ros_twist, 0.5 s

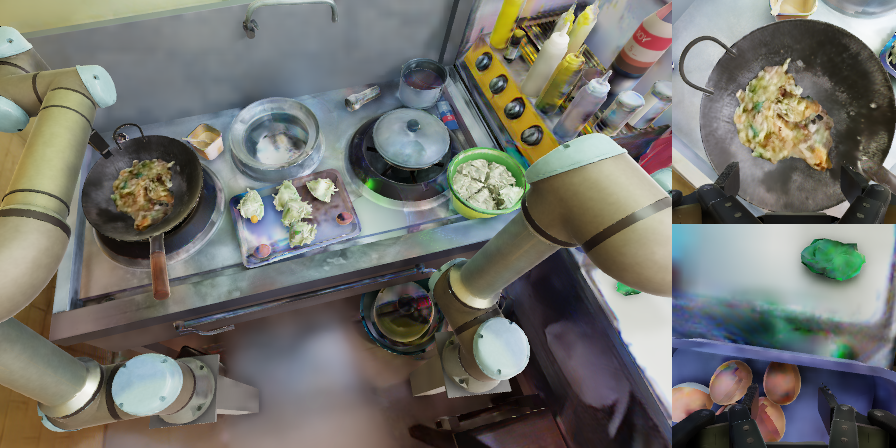R 283 -828 145, 0 -1 -100, -23 97 -1, 54. L 577 549 291, 0 -1 -100, -64 -77 0, 87. Camera -105 -26 1051, 47 -3 -88, -9 -100 -2

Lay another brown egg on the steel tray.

right_twist: {linear: {x: 0.000, y: -0.001, z: -0.070}, angular: {x: 0.00, y: 0.00, z: -0.01}}
right_gripper: {position: 0.014}
left_twist: {linear: {x: 0.000, y: 0.000, z: 0.000}, angular: {x: 0.00, y: 0.00, z: 0.00}}
left_gripper: {position: 0.087}
